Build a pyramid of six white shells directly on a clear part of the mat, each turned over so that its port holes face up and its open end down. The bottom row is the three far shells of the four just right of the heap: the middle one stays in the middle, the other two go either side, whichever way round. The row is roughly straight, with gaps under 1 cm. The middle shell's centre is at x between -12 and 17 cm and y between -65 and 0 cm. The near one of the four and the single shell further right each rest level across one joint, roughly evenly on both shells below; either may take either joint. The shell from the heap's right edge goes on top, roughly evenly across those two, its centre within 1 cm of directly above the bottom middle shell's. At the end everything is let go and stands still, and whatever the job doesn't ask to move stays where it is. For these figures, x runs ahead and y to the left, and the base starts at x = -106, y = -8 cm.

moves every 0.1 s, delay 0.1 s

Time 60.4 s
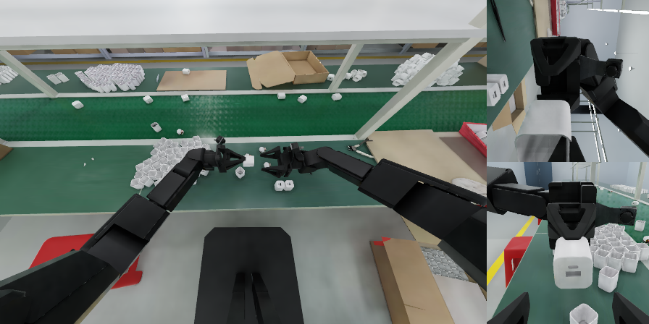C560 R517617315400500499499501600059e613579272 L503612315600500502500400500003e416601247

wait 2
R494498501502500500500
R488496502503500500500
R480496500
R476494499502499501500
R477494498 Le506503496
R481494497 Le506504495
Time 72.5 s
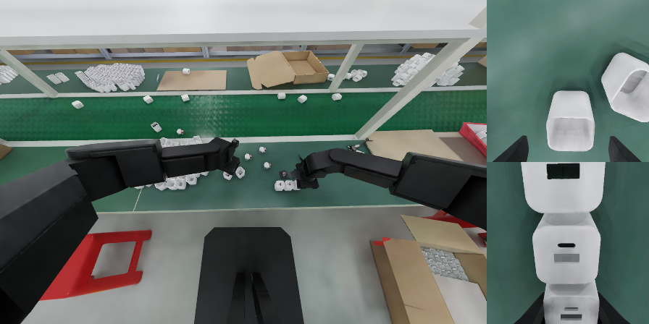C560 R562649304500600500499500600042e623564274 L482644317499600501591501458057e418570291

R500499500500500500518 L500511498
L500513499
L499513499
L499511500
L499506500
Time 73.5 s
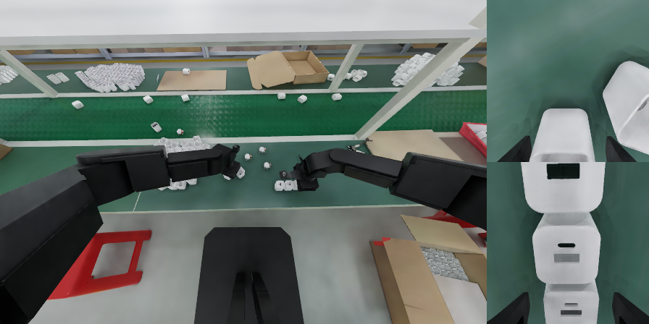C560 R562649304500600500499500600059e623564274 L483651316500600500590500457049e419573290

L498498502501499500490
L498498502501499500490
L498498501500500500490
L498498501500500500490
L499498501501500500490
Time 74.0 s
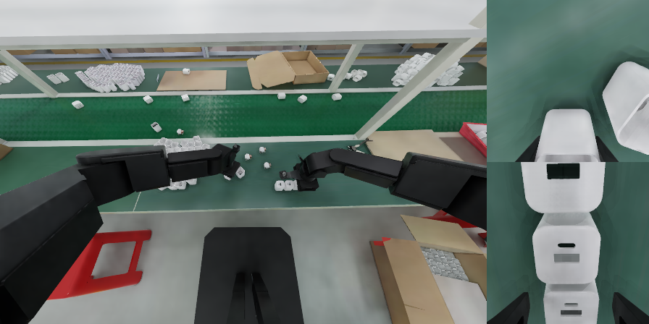C560 R562649304500600500499500600059e623564274 L483651316500600500590500457035e419573290

L499498501501500500495
L500498500500500500495
R499490502502499501500 L501488502501501499495
R498480504503498502500 L504477504502502498505
R498471505503498502500 L505466506503503498500
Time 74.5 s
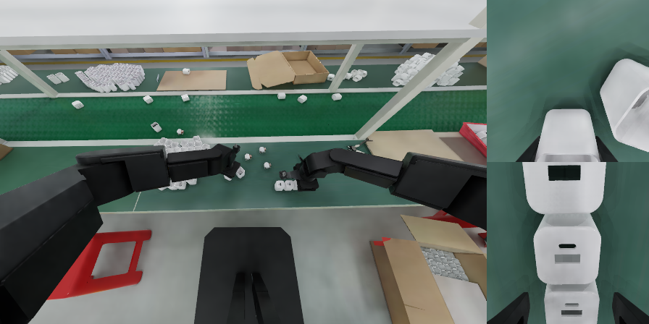C560 R561647304500600500498500600059e624564274 L484649315501600499590499456034e419572290

R499466507503499501500 L503458510505503498500
R498469509503500501500 L500463508503500498500
R497476506 L496471504501498499500
R495481505500501504500 L497480503499495495500
R491481508500503508500 L499483504498493491500e485492495
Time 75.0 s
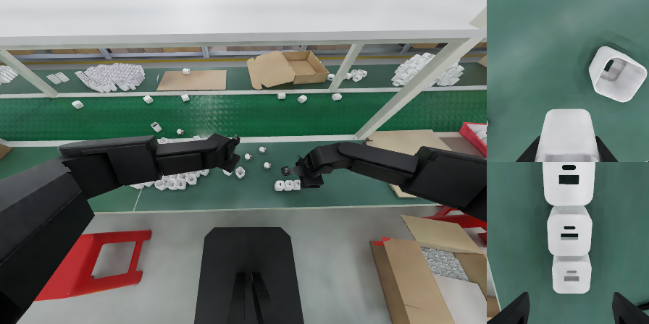C560 R560638304498600500498500600059e626560273 L484637316503600501590498457034e415567290

R482479515502503519500 L501486504495490481500e475502481
R475478516502502528500 L503488504494489473500
R471480518501503533500 L505489503492486466500
R465484518500504538500 L509492500491487462500
R463489516498504540500 L512493502490487462500
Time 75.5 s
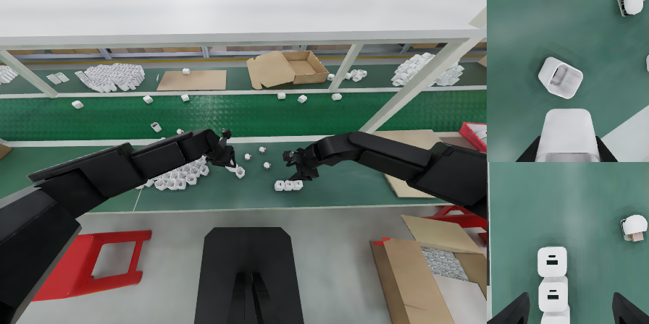C560 R542626309443582501500499600059e627562271 L492628316558581493578443475034e404574276

R461491516499503540500 L513496502489487463500
R457490517500502540500e476539497 L516493502490487461500e510539459
R459491514499502540500e470543498 L520492501489488460500e522543461
R468492514499502535500 L524487500490490463500
R478494511499501529500 L520486502493492469500
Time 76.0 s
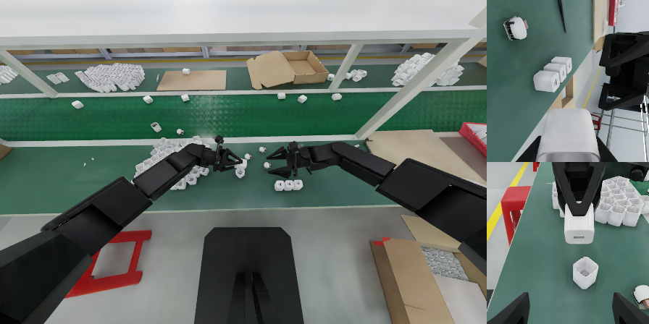C560 R520619313402520499499501600059e619575269 L502621315598521498521402498034e406590257

R490492509500501519500 L510485503497496480500
R496494505501501510500 L506491500499499490500e518516487
R500495503501500504500 L502492501500500495500e512510490
R500498504 L504495502500499497500
R499498504 L504499500
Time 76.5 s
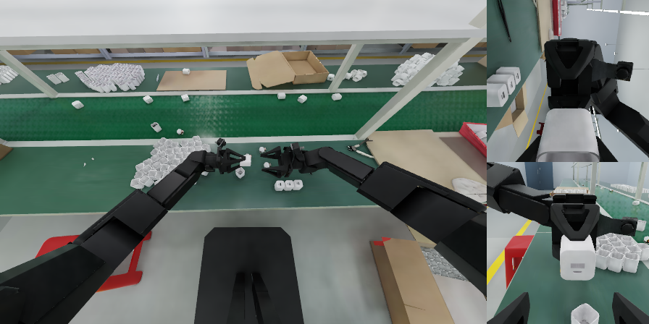C560 R518616314400501498498500600059e614581269 L503616315600500502500400501034e413598251

R499498504 L504500500
R499498504 L504500500
R499498504 L504500500
R500498502 L503499500
hold
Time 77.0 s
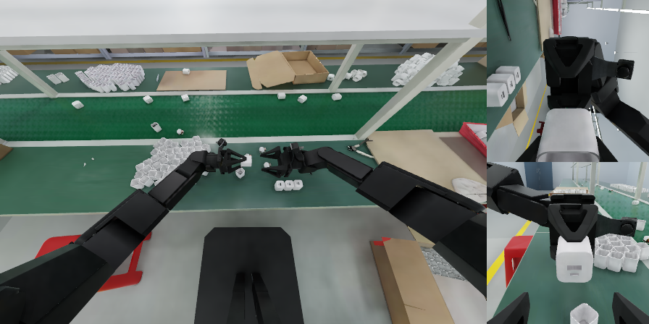C560 R517617314400500499499501600059e613581270 L504616315600500501500400501034e414598251

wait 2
L500498501
hold
R493498501
R485497502500501501500
R477496501
R475496500 Le506505492
R478496499 Le508507491
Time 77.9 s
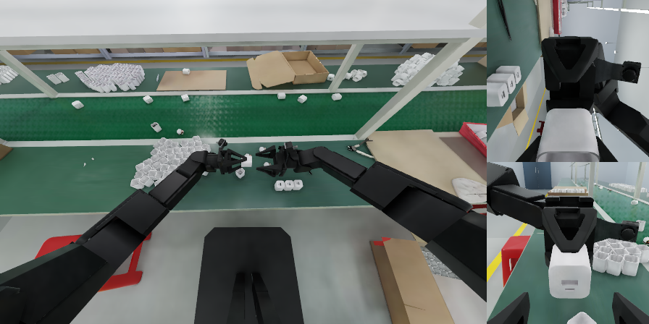C560 R512617315400501499499500600059e610583271 L504617315600501500501400500034e414599251

R481497498 L501496501
R487498498 L500500497
R491497498 L499500498
R496498498500500500495 L498500498
R497499498500500500495 Le504503494
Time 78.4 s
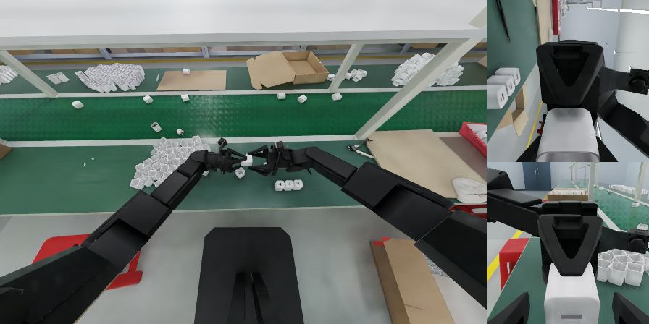C560 R505616316400500500500500600058e606585272 L505616315600500501500400501034e416600250

R498498497500499500490 Le504503495
R498498497500499500490 L502496501
R498498498500499501490 L504496500
R498499497500499501490 L502497500
R498499498500499500490 L501498500
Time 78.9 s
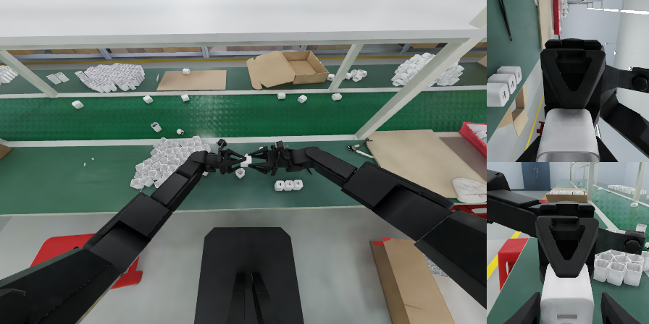C560 R505616316400500500500500600040e606585272 L504617315600500501500400501034e417601248

R499499498500500500490
R499499499500500500490
R500500500500500500490
R500500500500500500495
R500499500500500500495
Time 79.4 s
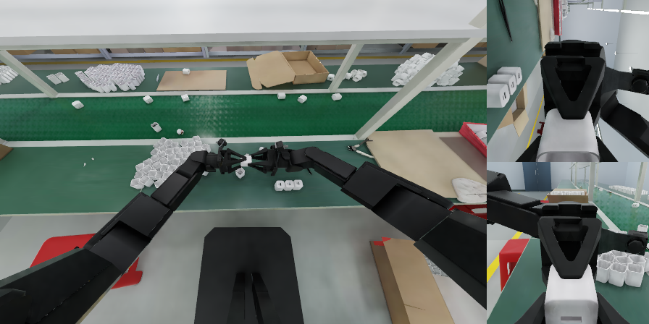C560 R505616316400500499499500600032e606585272 L504617315600500501500400501034e417601248

R500499500500500500495 L501498500500500500523
R500499500500500500505 L501498500500500500523
L500499500500499500515
hold
L498501500
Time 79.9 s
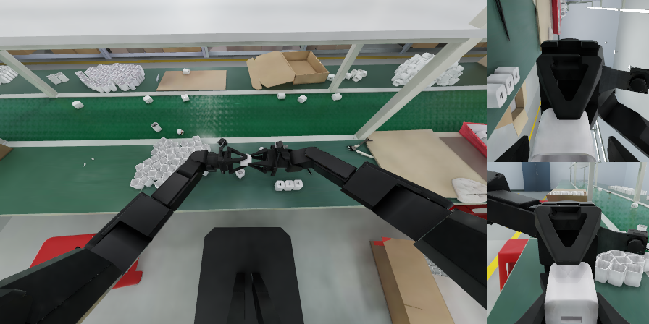C560 R505616316400500500500500600032e606585272 L505616315600500501500400501055e417601248

L498501500
L498501500
R506498500 L491501501
R513497500501500499500 L484500502501499501500
R524494497502500494500 L479498503503501505500
R534489495503500490500 L476496502505504508500
R538484490504498481500 L486493503510509515500e484484515
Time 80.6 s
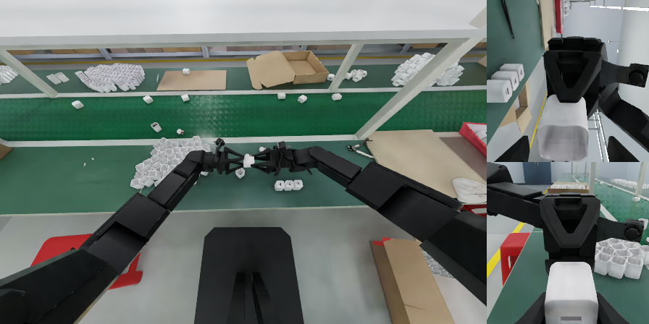C560 R510616314400506499499499600032e610582271 L500617314600503499503400499055e415600249

R535482487504498473500 L498490506514512521500e488481527
R533480485505497467500 L506488506517516525500
R532487482504497462500 L507498503519519531500
R529499478502496461500e517470503 L506506504519519533500
R528507479501497461500e508479507 L506510503518519533500
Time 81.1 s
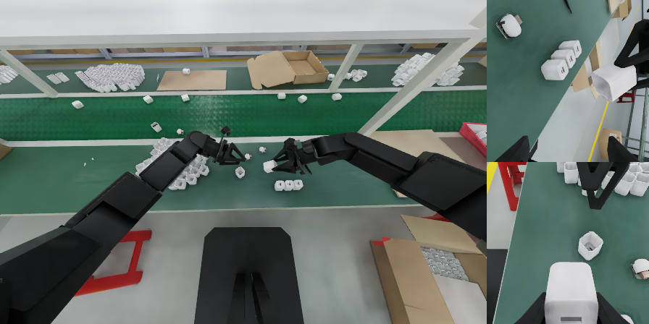C560 R531616308428570498497499600032e625567269 L500620316579558482550421464055e411589265

R525518483500498461500 L505514502517518533500
R526524485500498461500 L506516502517519533500e516467549
R520525491500499466500 L510514502516519532500e524466551
R509524493500498471500 L505513505518519533500
R506514500501500481500 L502511504514515527500
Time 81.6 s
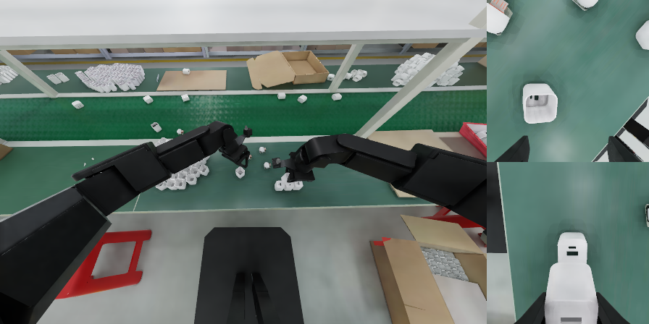C560 R545630302491600498497501600032e622563276 L499630320522597492568479430055e418576286

R505506505501502490500 L500509503510511521500
R508501508502503494500e498487512 L498504506506504513500e516475524
R505500506e500483512 L499500507503499506500e509473521
R505497504 L496497508502500504500
R503498502 L499499504
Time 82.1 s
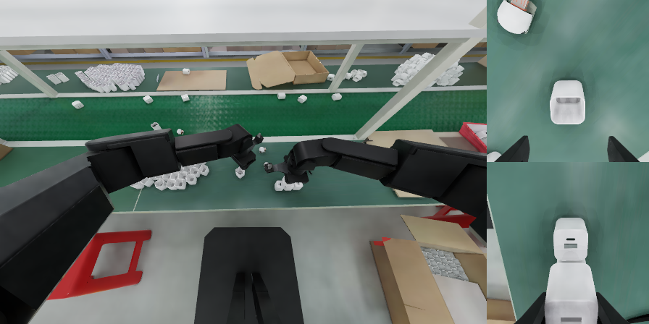C560 R545632303500600500499500600032e618563281 L499633321501600501564500423055e426568296

R503499501
R503498501
R503498501
R503498501
R502498501 L500499502
R501499501 L500498501
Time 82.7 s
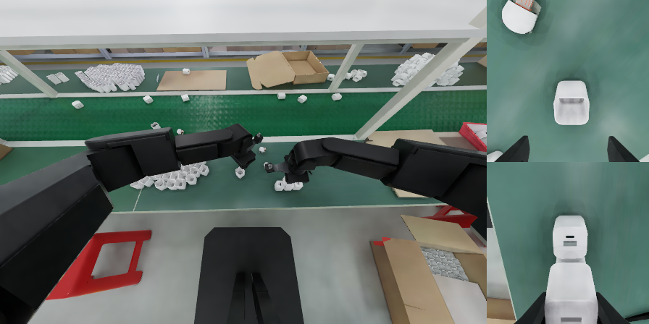C560 R546632304500600500499500600032e618562282 L498633322500600501565500424055e426567297

hold
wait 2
R500504501 L500505497
R499508501 L499511494
R499513500 L497518493
R499515499e494498507 L497523491e505499502
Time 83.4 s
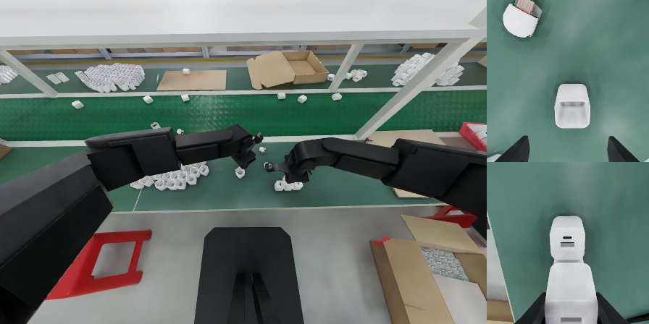C560 R546633304500600501500499600032e618562282 L498634322501600502564501423055e426567297

R498514498e493497508 L497523492e506496504
R499511499 L496516497500500503500
R496505504 L499506505
R495504501 L500504503
R495503500 L499503500
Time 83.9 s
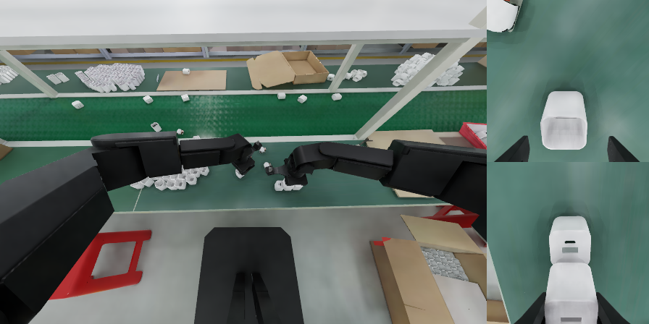C560 R547638304500600500500500600032e617561283 L498643320500600501565500424055e428568297

R495503500e495499505 L499502499e502496503
R495502499e495498505 L500501498e502496503
R496500500 L499499500
R496500500 L501498501
R495500500
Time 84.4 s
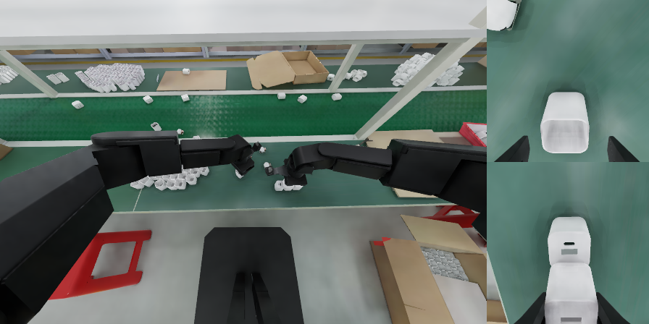C560 R547639304501600500500500600032e617561284 L498644319500600500565500424055e428567298

R496500500
R498500500
hold
hold
R500500500499499500528 L499503500
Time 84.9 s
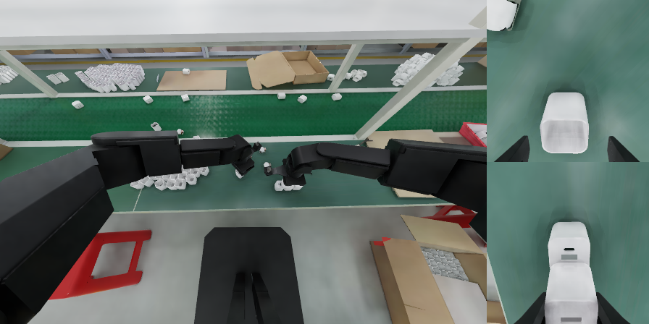C560 R546639304500600500499500600032e616561284 L498644319500600500565500424055e429567298

R500500500499499500528 L498506501499500500500
R500499501500500500518 L497511501
R500498501 L496514502
R499498500 L497515498
R500498500e499492505 L497515496e505502500
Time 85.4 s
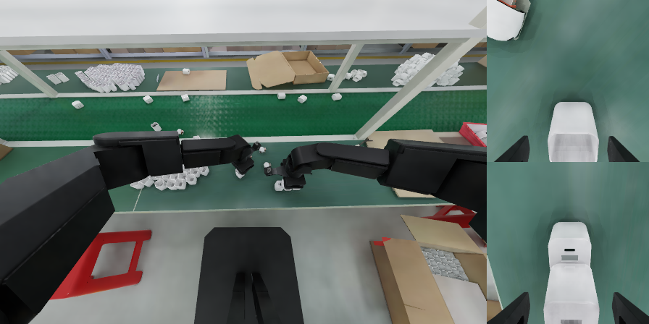C560 R546639304500600500499500600058e616561285 L497647321501600501565501424055e429567298

R500498500e499492506 L498511496e505499501
R501497500 L497507497
R500499498 L498502500499500501495
L498501500499500501495
L498501500499500500490
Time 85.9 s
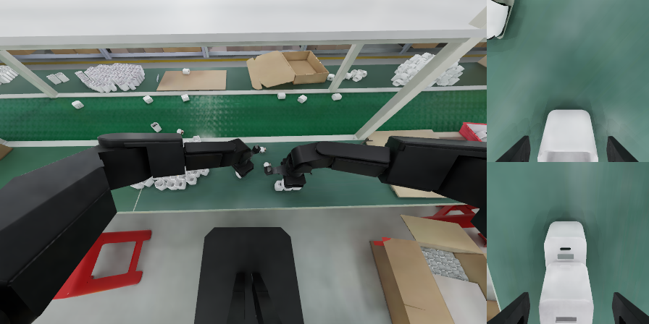C560 R546639304500600500499500600058e615560286 L498650320500600500565500424051e431568298

L498501500500499500490
L497500500500499501490
L498500499500500501490
L499499500500500500490
L499499501500500500490
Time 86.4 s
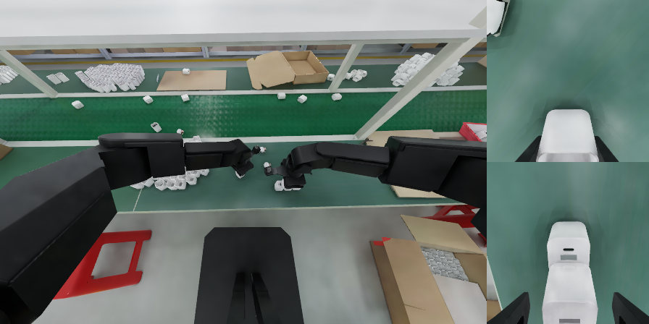C560 R546639304500600499499501600058e615560286 L497650320500600500565500424035e431568298

L499499501500500500495
L499499501500500500495
R499489502502499500500 L501488502501501499495
R498479504503498501500 L503477503502502498505
R497471503503497502500 L505466503503503497500
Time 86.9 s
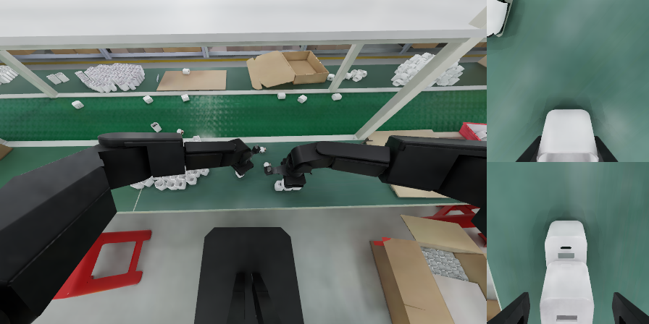C560 R545637305500600501498499600058e616558286 L498647320500600501564501423034e430567299

R500469503502498501500 L502462503502503498500
R501475502501500500500 L497468502501500499500
R500481502501501500500 L495474502500497499500
R499487502500502504500e504484502 L494483498497495496500
R498488504500503507500e506484501 L494487499495493493500e483490497
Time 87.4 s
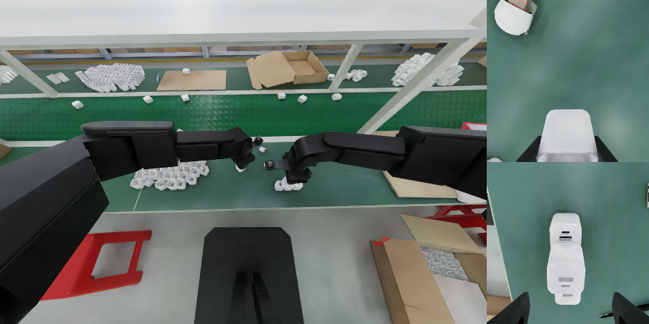C560 R545628305499600501498499600058e618554287 L498636321501600501564500423034e426562300

R498489508500503512500 L493489501493489485500e473497489
R492493506499503521500 L492490503492487480500
R490495511500504527500 L492491500487482473500
R489499514500504531500 L495495494484481468500
R487502516500504532500 L495495496484481468500
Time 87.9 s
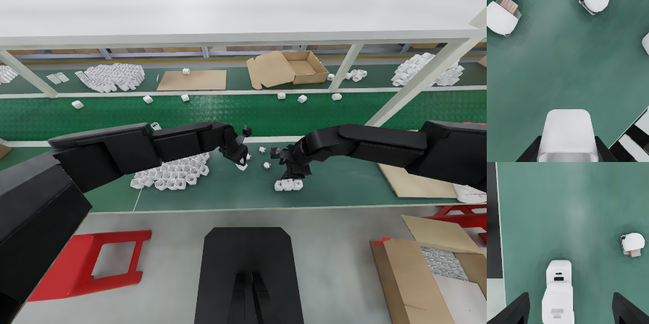C560 R536622308459591500499500600058e623551283 L499629319540591487571460441034e414564292

R485502517499504533500 L494495498484481469500
R483503516499504534500 L498495497484481468500
R481506517500504533500e490535489 L500496495483482468500e491537455
R479505513500502533500e483539492 L500494495483482468500e498539455
R476502511499502535500 L503490497483481466500
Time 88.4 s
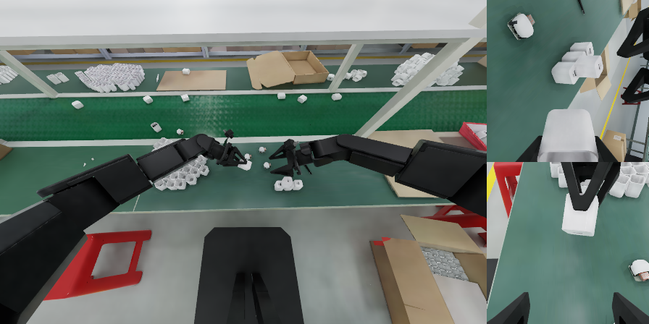C560 R523619313408539499500501600058e622562277 L502623316592537488535408483034e406580271

R485501510499502528500 L507487499488486472500
R490501509500501522500 L508487500491489477500
R495497505501500514500 L504488500495494485500e516525473
R498497503500501508500 L502495498497498493500e514522476
R501497501500501504500 L502496500499497496500
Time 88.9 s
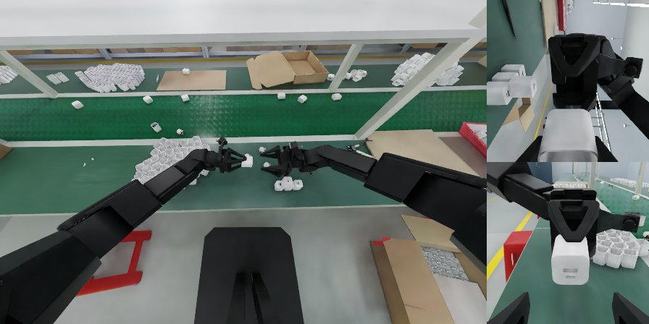C560 R517615315400501498498500600058e615572277 L504616315600501500501400500034e409592258

R501503501
R500502501
R500502501
hold
hold
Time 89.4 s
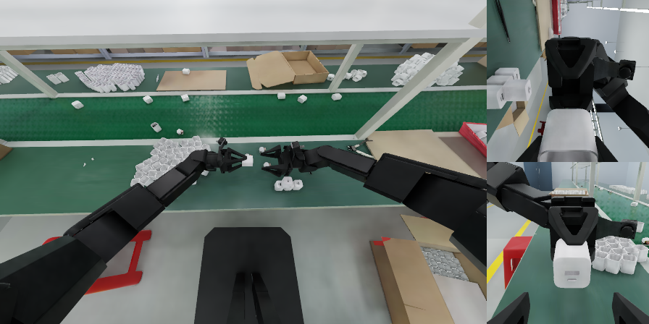C560 R518616315400500499499500600058e615573277 L504616316600500501500400500034e411594256

hold
hold
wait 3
R493499499501499500500
R485499499
R478497499500499500500
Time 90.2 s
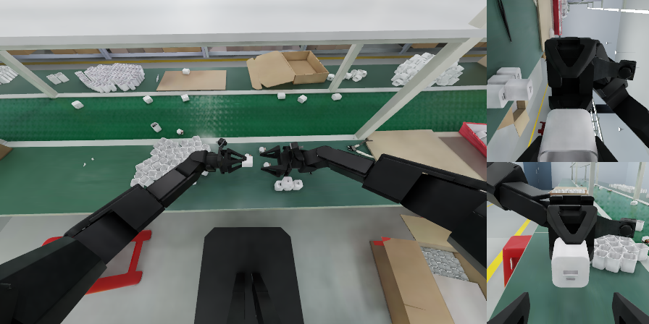C560 R515617315400501498498500600058e613574277 L504616315600500501500400500034e411595255

R477497499 Le509509490
R480495499 Le511511487
R482496498 L501495502499499497500
R488496498 L499498500
R492496498 L498500501
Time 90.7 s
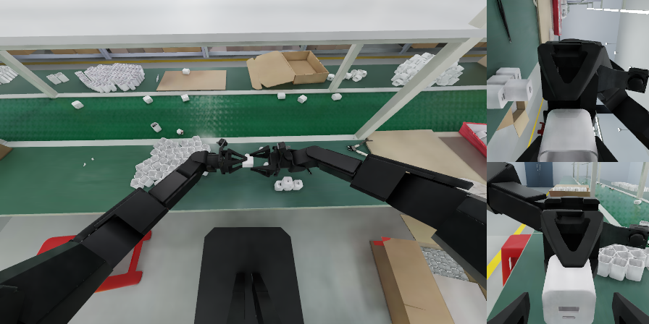C560 R507617315400502498498499600058e609577279 L505617315600500501500400500034e413598252

R497497498500500500495 L498500501e507506493
R498497498500500500495 L497500502e506506493
R499496498500499501490 L500498502
R499497498500499501490 L501502497
R499497499500500501490 L501502497
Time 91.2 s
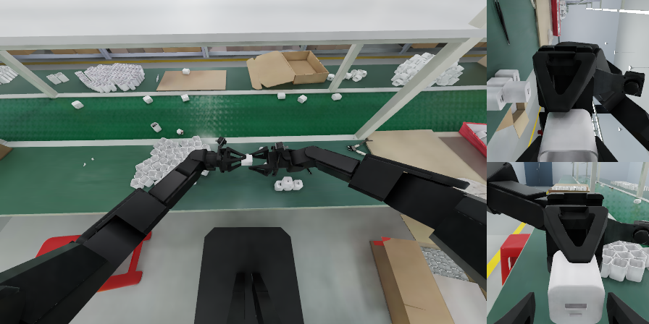C560 R506617315400502498498499600048e608577279 L504616316600500502500400500034e414598252

R498496498500500501490 L501501498
R499497498500499500490
R500497499500499500490
R500497500500500500490
R500498499500500500490
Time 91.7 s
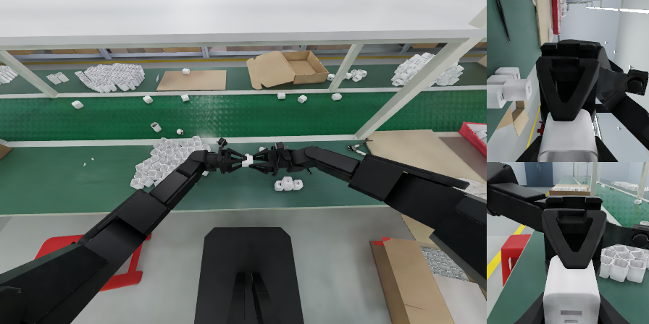C560 R506617315400502498498499600033e608577279 L504616316600500501500400500034e415599251

R500498500500500500495
R500498500500500500495
R500499499500500500495 L500500499500500500523
R500498499500500500505 L500499500500500500523
L500499500500500500515
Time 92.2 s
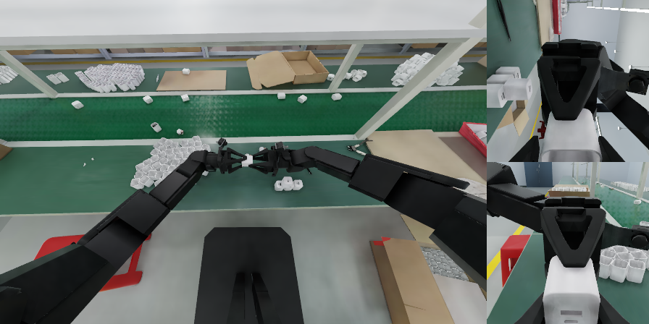C560 R506617315400502498498499600032e608577279 L504617315600500501500400500048e415599251

L500497501
L500498501
L500498501
L500498501
R507497500 L493498503
R513495501501500500500 L485499504500499500500
R527488499502500495500 L478500506502500502500
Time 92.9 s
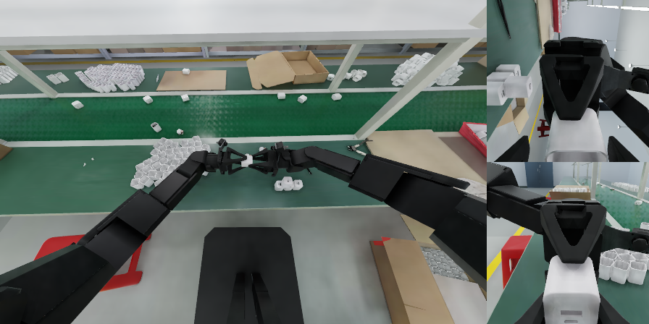C560 R506616314400501498498499600032e611574278 L504616315600500500500400500055e414599251

R537483497503500490500 L473501506504502505500e492495497
R544476494504499481500 L474503509507506509500e492492506
R544474491504499473500 L480501511511509509500
R545477486504498467500e538454483 L481504510516515513495
R545487483502499462500e530457485 L478507510518518516495
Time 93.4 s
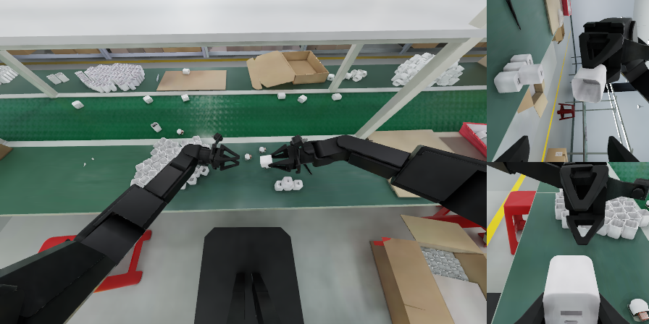C560 R529611311411546498497499600032e626560273 L496616316598513483510402481054e412595257

R542498483502499462500 L472509511520521519500e485464542
R542505484502498461500 L468510511523524520500e485459544
R538518483499498461500 L462513510525525522500
R534526484499498461500 L462513510524524520500
R525526491499499466500 L465511507523524517500
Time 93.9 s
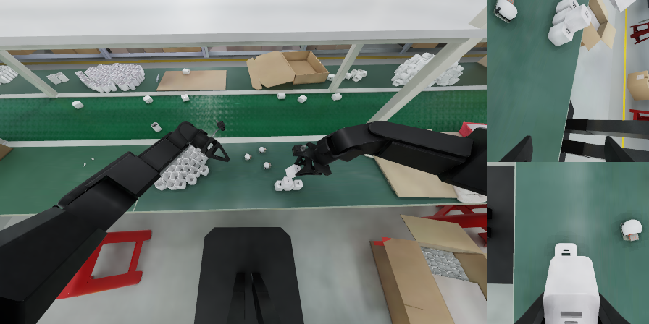C560 R554620304469595499498500600032e632548272 L483621318571556458518428433051e409581274

R513523495500499472500 L464508509524524517500e490462526
R506513501501500482500e485510515 L464507509525524517500e489465521
R505506504502500489500 L467507508525524516500
R505502505502501495500 L472507505524524514500
R499500503 L477505503524524512500
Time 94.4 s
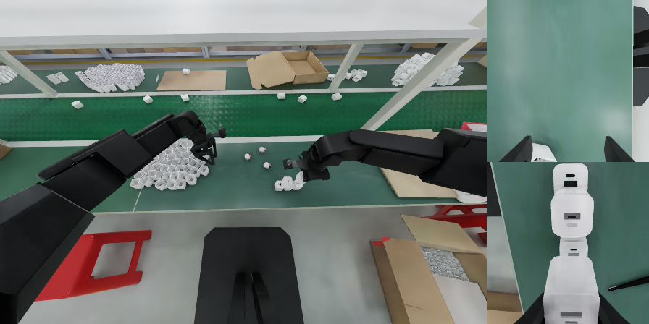C560 R559626304500600500499500600032e627550278 L470627321534588466498465406051e407570282

R499500502 L479504505523521511500e489489498
R499500502 L481504503520518510500e488491496
R499500502e497493507 L477504501515515512500
Re497492507 L484501503512511508500
R501498503 L487503502507507505500
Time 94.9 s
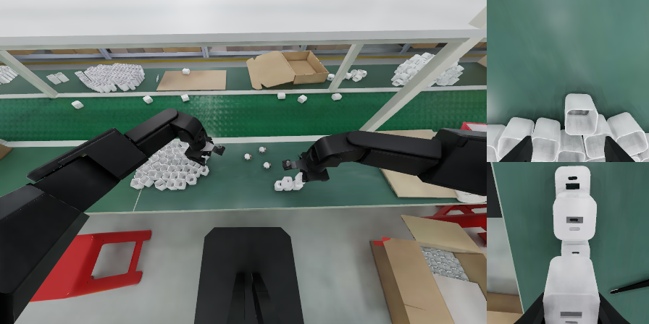C560 R559627303500600500499500600032e627549279 L459632325502600497466498406051e404569281

R499498502 L492503500503503502500e492488502
L494500502502501502500e493485505
L489496500502502504500
L493496501
L493497500
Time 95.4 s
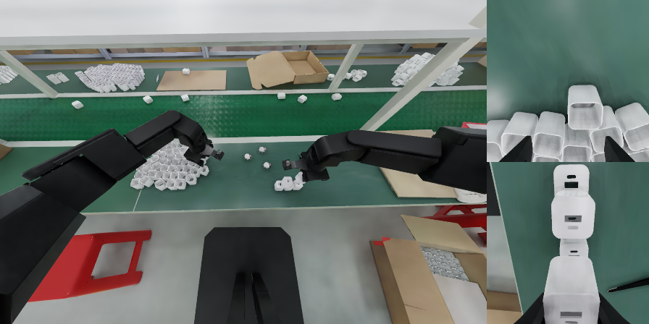C560 R559626304500600500499500600032e627549279 L459633324501600499463500407051e404568281

L492497501
L493497500
L494498500
L498498500
hold
